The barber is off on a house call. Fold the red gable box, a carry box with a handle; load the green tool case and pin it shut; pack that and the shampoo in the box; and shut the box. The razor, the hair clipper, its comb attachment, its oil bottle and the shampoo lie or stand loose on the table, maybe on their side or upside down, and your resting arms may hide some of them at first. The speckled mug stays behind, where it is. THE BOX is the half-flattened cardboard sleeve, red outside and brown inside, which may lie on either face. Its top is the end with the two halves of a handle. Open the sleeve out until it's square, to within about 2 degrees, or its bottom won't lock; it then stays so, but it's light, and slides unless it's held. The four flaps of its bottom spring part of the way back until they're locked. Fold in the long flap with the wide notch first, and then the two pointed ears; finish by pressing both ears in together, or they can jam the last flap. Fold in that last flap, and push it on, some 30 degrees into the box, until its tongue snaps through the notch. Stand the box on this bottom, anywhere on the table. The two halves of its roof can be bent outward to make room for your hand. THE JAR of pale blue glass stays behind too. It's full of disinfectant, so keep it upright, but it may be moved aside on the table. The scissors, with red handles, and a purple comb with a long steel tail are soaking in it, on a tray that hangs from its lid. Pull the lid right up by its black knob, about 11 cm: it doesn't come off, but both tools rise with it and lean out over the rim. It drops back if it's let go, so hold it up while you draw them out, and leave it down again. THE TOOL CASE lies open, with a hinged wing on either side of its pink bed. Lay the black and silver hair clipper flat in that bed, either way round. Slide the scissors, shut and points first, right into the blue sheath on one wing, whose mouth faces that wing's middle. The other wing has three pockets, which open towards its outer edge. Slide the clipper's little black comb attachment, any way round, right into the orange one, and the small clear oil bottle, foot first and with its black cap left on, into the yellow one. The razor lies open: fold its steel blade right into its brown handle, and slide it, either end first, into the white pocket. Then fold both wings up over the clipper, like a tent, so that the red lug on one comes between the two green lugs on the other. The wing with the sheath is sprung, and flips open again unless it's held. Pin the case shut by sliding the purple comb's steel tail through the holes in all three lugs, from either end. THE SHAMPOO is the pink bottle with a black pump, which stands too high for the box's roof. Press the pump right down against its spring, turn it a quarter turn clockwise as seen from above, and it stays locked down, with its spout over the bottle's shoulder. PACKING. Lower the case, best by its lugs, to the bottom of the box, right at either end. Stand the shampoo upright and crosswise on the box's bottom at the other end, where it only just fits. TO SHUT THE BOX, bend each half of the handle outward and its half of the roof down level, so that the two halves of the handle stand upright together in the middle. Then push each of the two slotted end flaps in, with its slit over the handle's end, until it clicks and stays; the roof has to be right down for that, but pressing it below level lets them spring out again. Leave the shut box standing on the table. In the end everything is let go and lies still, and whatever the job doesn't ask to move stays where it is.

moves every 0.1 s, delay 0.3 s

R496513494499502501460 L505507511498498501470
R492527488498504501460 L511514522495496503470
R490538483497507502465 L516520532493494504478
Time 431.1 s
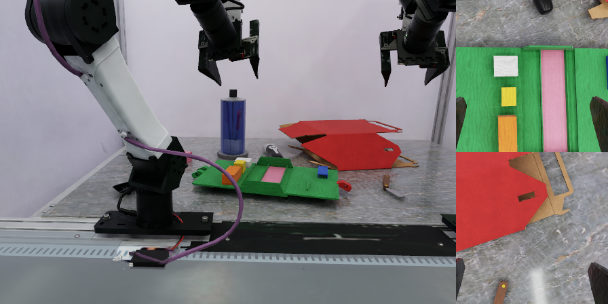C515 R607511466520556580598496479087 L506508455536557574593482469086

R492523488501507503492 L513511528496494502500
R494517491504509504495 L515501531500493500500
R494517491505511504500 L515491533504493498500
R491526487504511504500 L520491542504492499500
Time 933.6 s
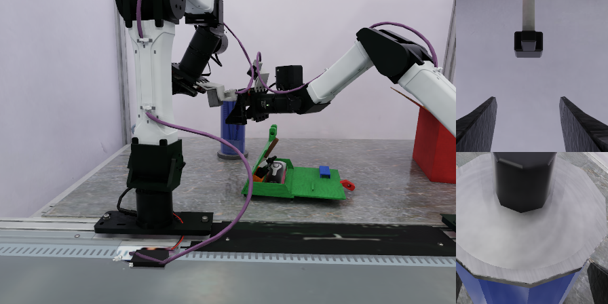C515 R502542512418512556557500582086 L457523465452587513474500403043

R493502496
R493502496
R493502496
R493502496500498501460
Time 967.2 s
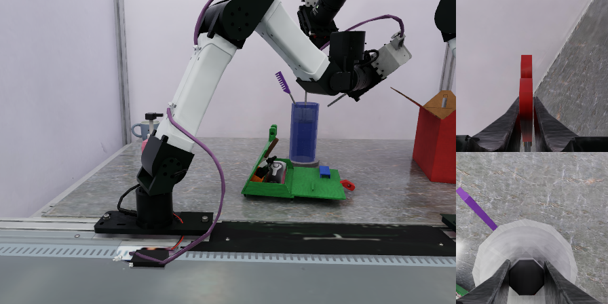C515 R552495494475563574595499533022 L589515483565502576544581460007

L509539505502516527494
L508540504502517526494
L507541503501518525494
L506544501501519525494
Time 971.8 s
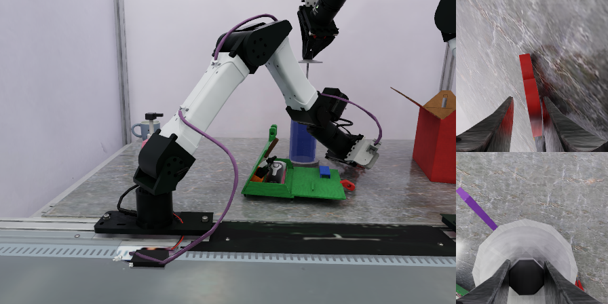C515 R552496494475563574595499533022 L591569480576562519443578473019

L494429486498497492500
L501440483494494488500
L503458478488491487500
L500469477483489485500
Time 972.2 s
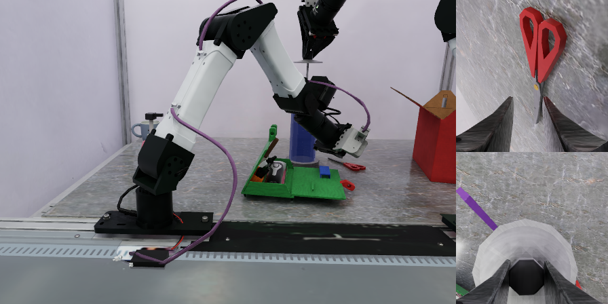C515 R552496494475563574595499533022 L582558478577561521446579470019

L500461480484487481500
L499449487486485477522
L498444491487484474522
L497444493487484474516
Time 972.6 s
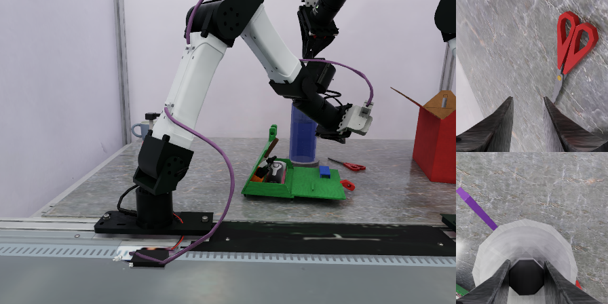C515 R552496494475563574595499533022 L581549473581555521458578454019

L495448494487484474500
L493451496487484475500
L491452498487483475500
L489452501487483474500
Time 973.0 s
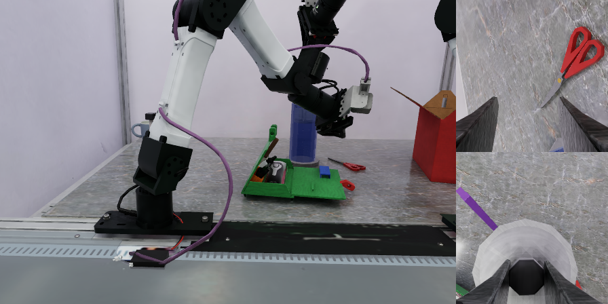C515 R552496494475563574595499533022 L578540471587543526481576438041

L487452502487482474500
L485453504488482474500
L484453504488482474500
L481454506488481474500
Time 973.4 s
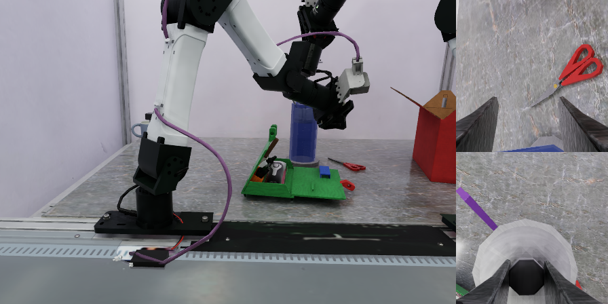C515 R552496494475563574595499533022 L576533469589531532504567426041

L479455507487481474500
L477457509487481474500
L477458509487481474500
L475460510487481474500
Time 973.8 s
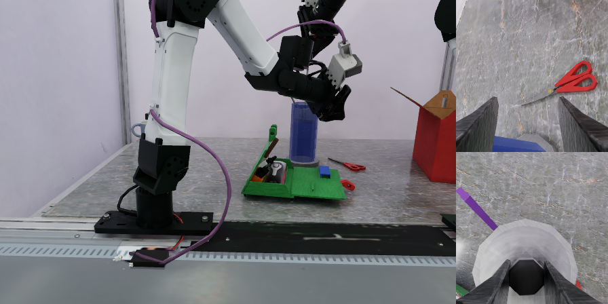C515 R552496494475563574595499533022 L571527469589521542526552419041

L474462510487480474500
L473463510487480474500
L472463511488480474500
L470465511488481474500
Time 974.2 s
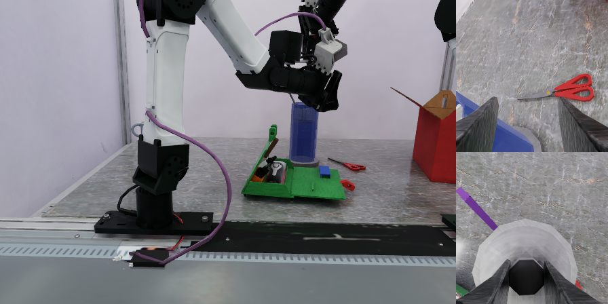C515 R552496494475563574595499533022 L566522471585513551545535418041

L468466512487481474500
L467469512487481475500
L467470513487481475500
L466473513487481475500
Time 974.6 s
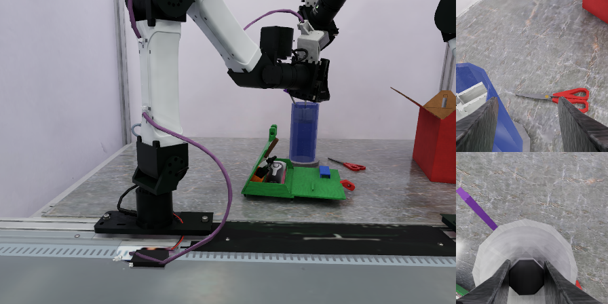C515 R552496494475563574595499533022 L558518474576506564564510424041

L464477513486481475500
L461482515486481476500
L461484515486482477500
L470488511490486483500
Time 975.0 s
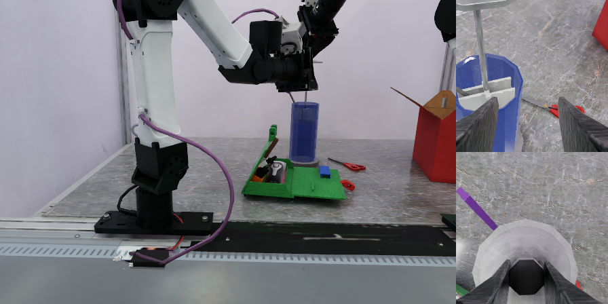C515 R552496494475563574595499533022 L550513478566502575575485435041

L474494510491488487500
L477498508493491490500
L477500508494492492500
L477499508496492493500
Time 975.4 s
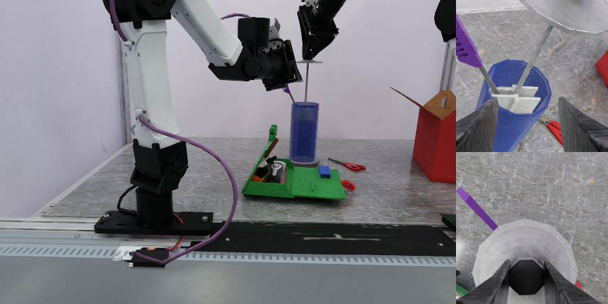C515 R552496494475563574595499533022 L542511483556501583578465448041

L482497506497494494500
L486495504498495495500
L487493504499496495500
L488494503499496495500
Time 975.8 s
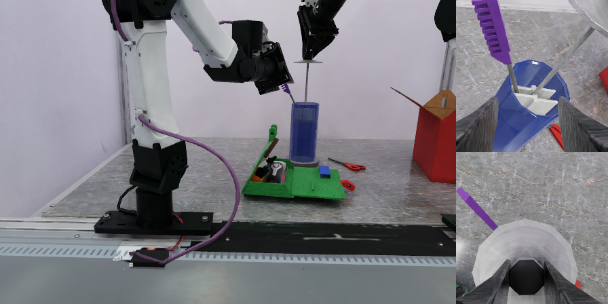C515 R552496494475563574595499533022 L537513486551503586579458455041

L488495503499496496500
L490495502499497496500
L493493501500497497500
L495493499500498498500
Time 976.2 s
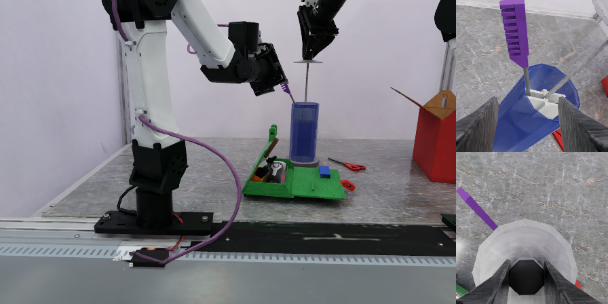C515 R552496494475563574595499533022 L533514488548504588579453459041

L496493499
L496493499
L496493499
L496493499
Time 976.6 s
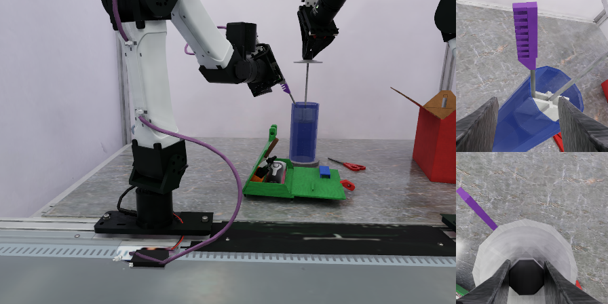C515 R552496494475563574595499533022 L533514488547504588578452460041

L497493499
L498495499
L498498500
hold
